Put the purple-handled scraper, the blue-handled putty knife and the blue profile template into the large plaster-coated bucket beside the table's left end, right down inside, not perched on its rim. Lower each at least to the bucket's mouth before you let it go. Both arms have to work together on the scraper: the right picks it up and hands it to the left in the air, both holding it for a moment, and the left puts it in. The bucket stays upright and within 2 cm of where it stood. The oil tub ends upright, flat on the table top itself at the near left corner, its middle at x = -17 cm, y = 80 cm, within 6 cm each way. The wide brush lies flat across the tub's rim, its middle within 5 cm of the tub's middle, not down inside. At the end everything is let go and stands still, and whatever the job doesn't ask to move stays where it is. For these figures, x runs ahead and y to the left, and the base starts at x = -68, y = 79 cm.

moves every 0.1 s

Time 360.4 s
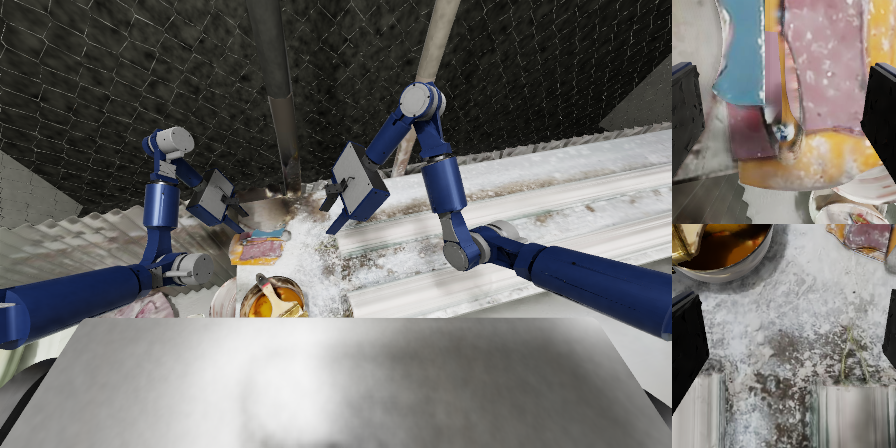C554 R493609330452587487475500597066e563590299 L422648359532595499503498400059e410604296 E500554

L537469530502501497500
L521482518
L505495505
hold
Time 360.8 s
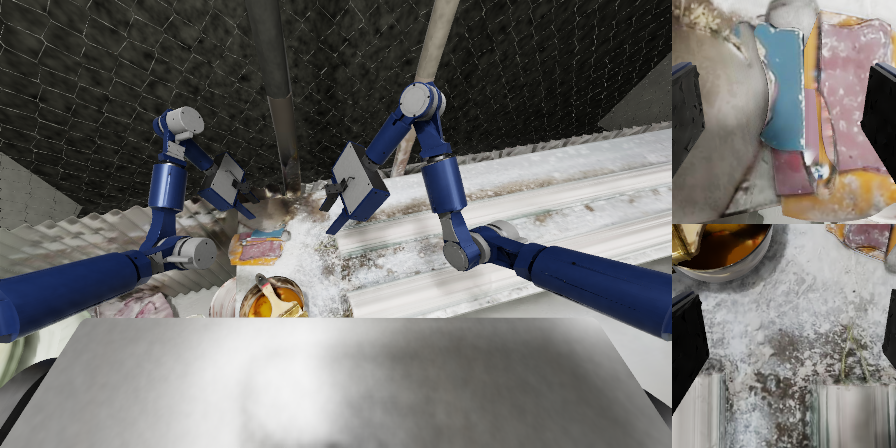C554 R493609330452587487475500597066e563590299 L430642366534594501502500400059e413597301 E500554

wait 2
L502504500500500501500e500500500
L505514502498500505500e499501500
L509528503496501509500e498500501
L509539502496501512500e498501501
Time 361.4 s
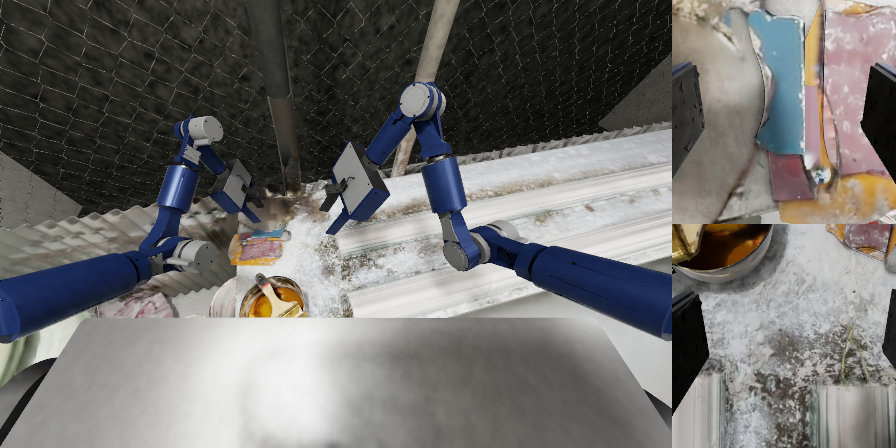C554 R493609330452587487475500597066e563590299 L432650367524597497502496400059e413597302 E500554

L506545500497500514500e497502500
L502548497497499515500e497502500
L497545495497499514500e499500501
L493536495499499511500e499501500
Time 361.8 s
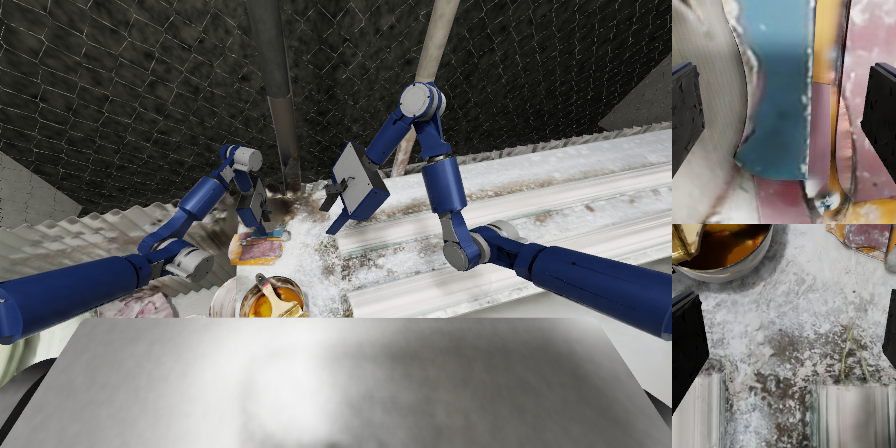C554 R493609330452587487475500597066e563590299 L432670365504600493505493400059e412597302 E500554

L494521497500500507500e499501500
L498508499e500499501
hold
hold
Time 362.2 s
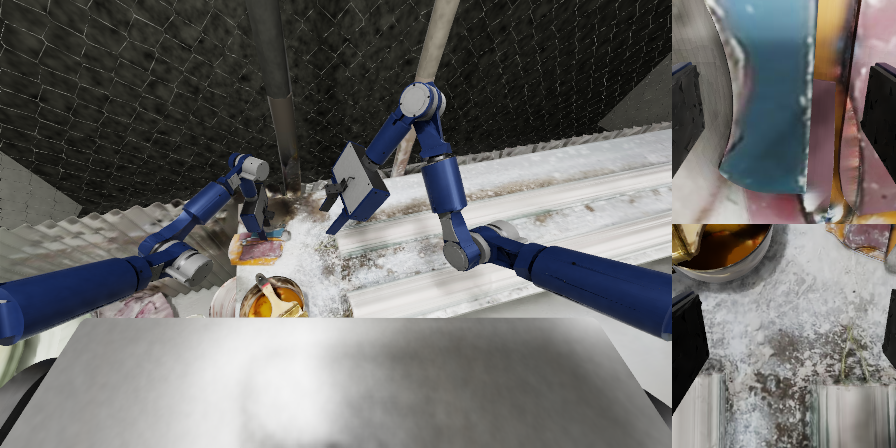C554 R493609330452587487475500597066e563590299 L431674364499600493505493400059e412598302 E500554

hold
hold
L501502501500500500486
L500504502500500500486
L500504502500500500495
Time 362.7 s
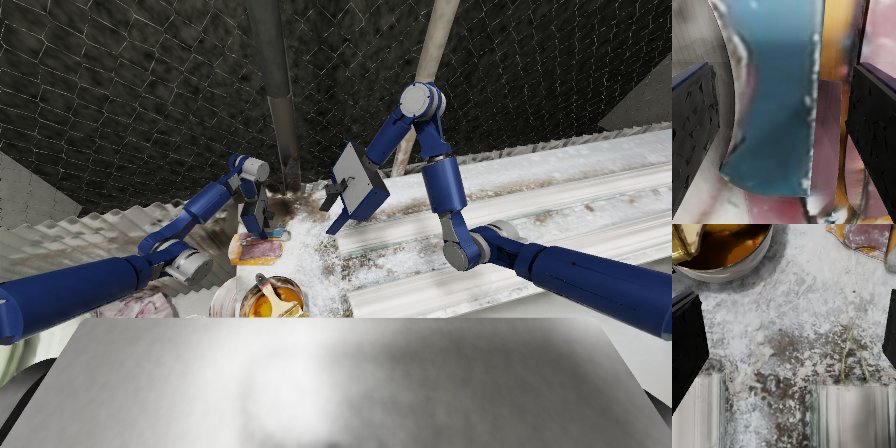C554 R493609330452587487475500597066e563590299 L430675365499600492505493400048e412597302 E500554

L501504502
L501505502
L500503501
L500503500
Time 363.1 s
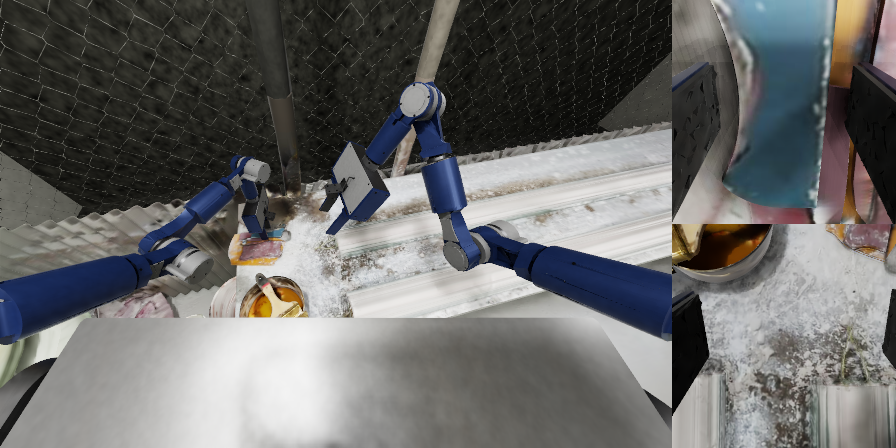C554 R493609330452587487475500597066e563590299 L431677365499600492505493400047e413596303 E500554

L501505500
L500505500
L500505500
L500505500
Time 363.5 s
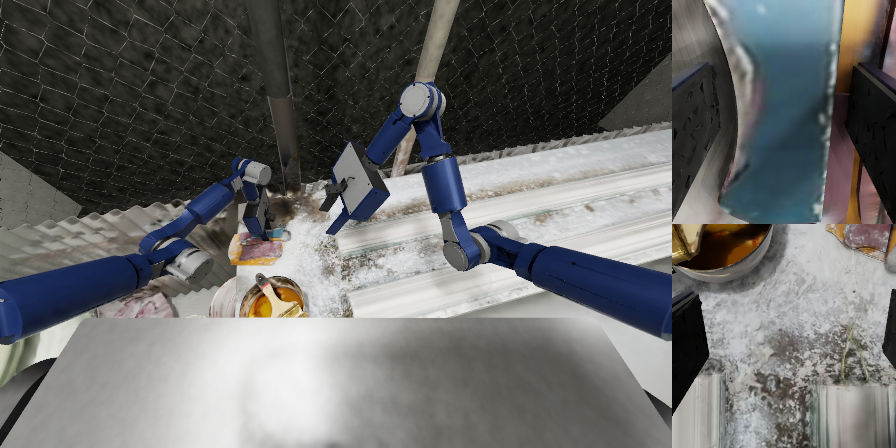C554 R493609330452587487475500597066e563590299 L431679366499600492505492400047e413596303 E500554

L500505500
L500500500
L500500500
L500502500
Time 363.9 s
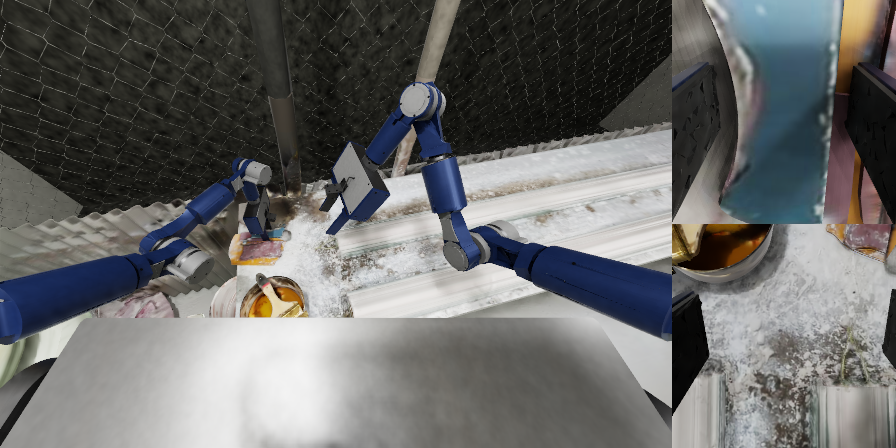C554 R493609330452587487475500597066e563590299 L431679366499600493505493400047e413596303 E500554

L500500500
L500499500
hold
hold
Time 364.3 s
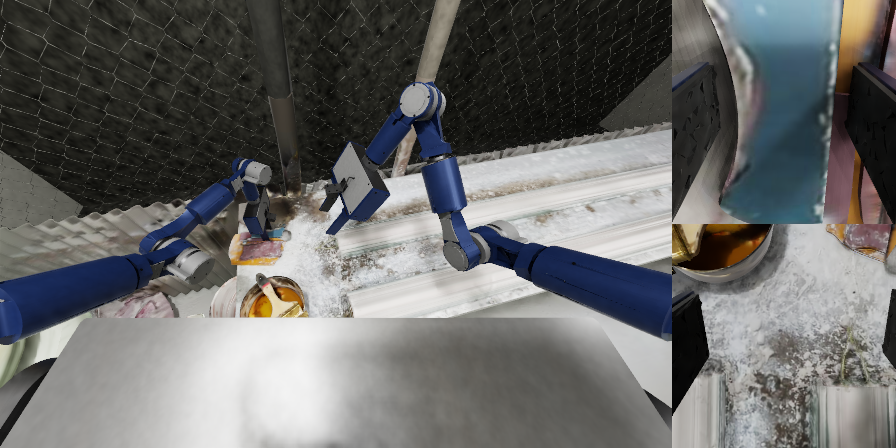C554 R493609330452587487475500597066e563590299 L431679366499600493505493400047e413596303 E500554

hold
L500500500500500500483
L500500500500500500483
L500500500500500500492
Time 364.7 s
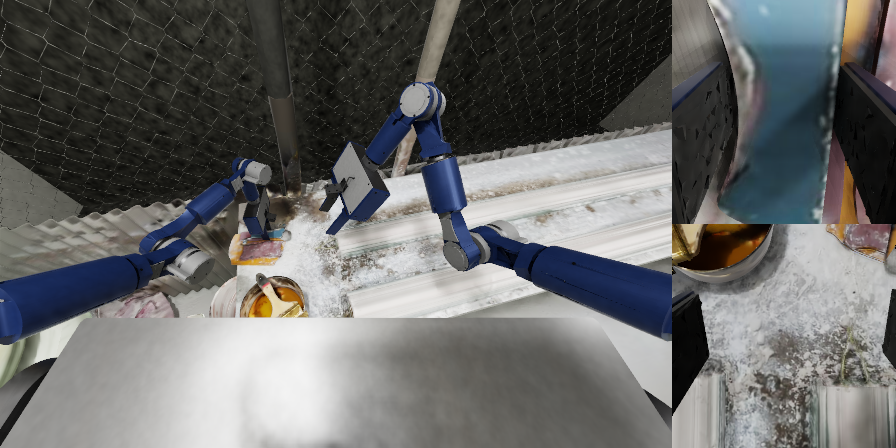C554 R493609330452587487475500597066e563590299 L431679365499600492505492400037e413596303 E500554

L500500500500500500493
L500500501500500500493
L499490500
L499480500
L492478493
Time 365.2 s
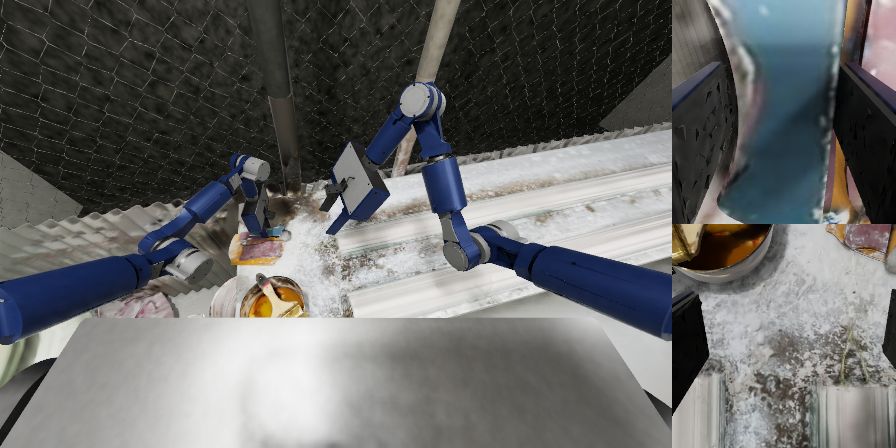C554 R493609330452587487475500597066e563590299 L431673365499600493504493400037e411598302 E500554

L485478486
L477477479
L472475475
L469475474
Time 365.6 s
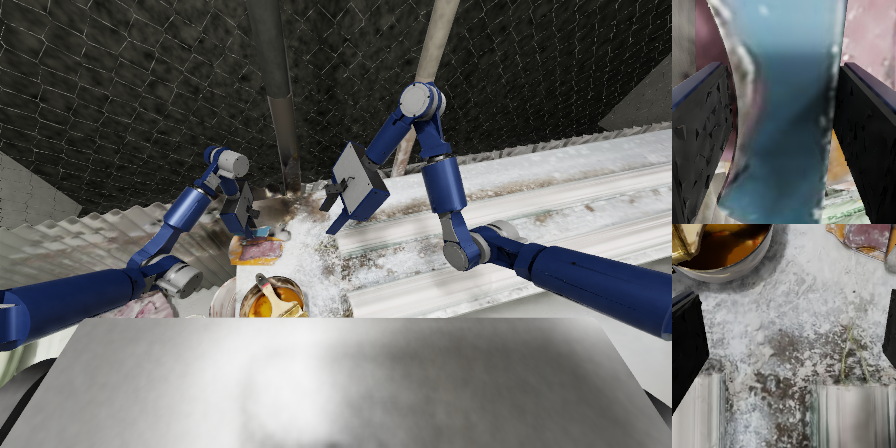C554 R493609330452587487475500597066e563590299 L420663356499600493505493400037e404605296 E500554

L470476473
L483487485
L496498496
hold
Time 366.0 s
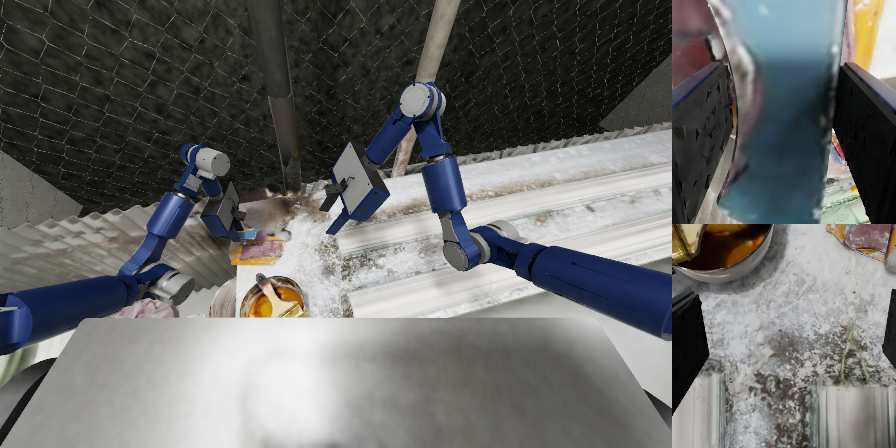C554 R493609330452587487475500597066e563590299 L414658351499600492506492400037e398608293 E500554

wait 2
L485505493498498500490e492503496
L446516474493494500490e473509485
L407523452488490500490e453513472
L391518440487488501490e444510465
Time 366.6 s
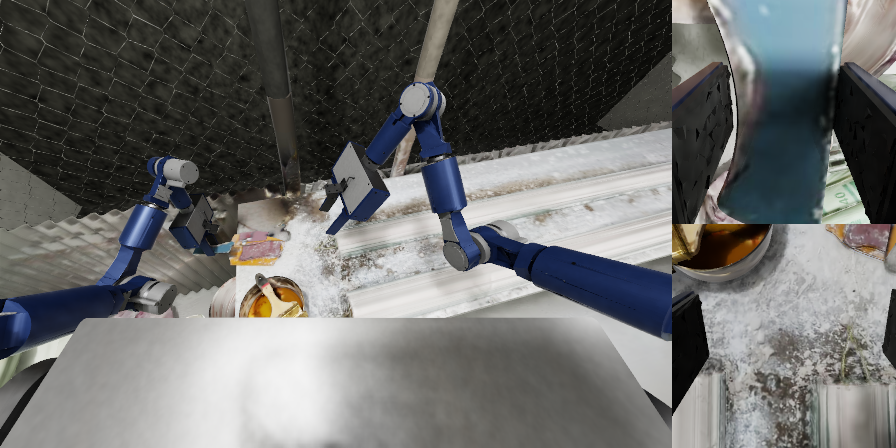C554 R493609330452587487475500597066e562590299 L387664336501598480515480403037e386611286 E500554

L402509441490489502490e450505466
L438501460495493501490e468502476
L475499484498497500490e487500490
L496500497
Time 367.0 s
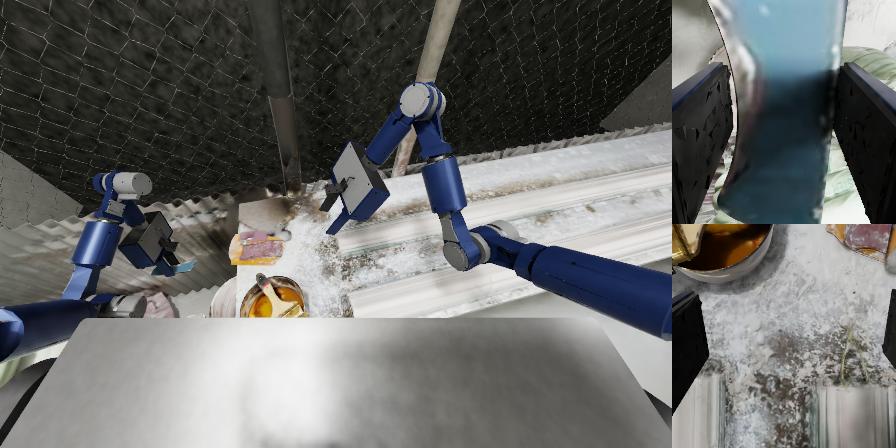C554 R493609330452587487475500597066e563590299 L365666322502596473524473407037e374613277 E500554

hold
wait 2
L502504501e502501499
L507516503502501497490e506505497
L515531505503501493490e511510493
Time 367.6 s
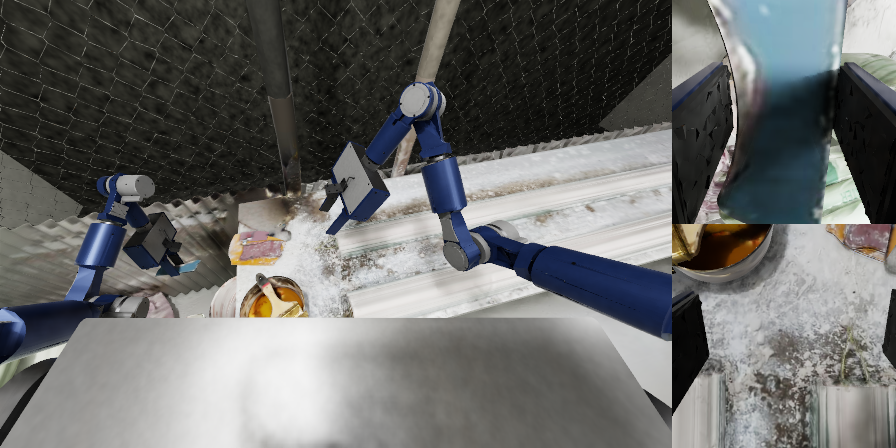C554 R493609330452587487475500597066e563590299 L367670324505597475522474406037e376614276 E500554

L521546505503499491490e515513491
L526557503505499489490e519516488
L531564498505499489490e523518484
L534570493505498489490e526518483
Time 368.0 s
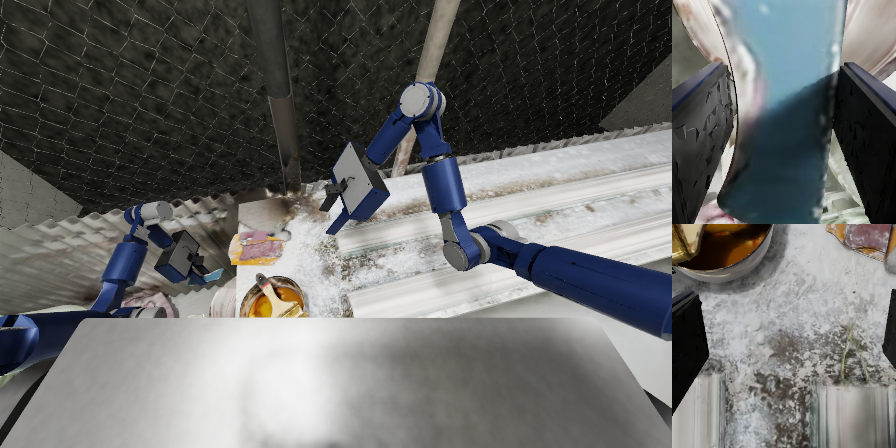C554 R493609330452587487475500597066e563590299 L379696324521596482519478404037e384621270 E500554

L537572486505498490490e527518480
L538572479505497491490e527516479
L537569474505497492490e527514479
L537563468503497494490e526512480
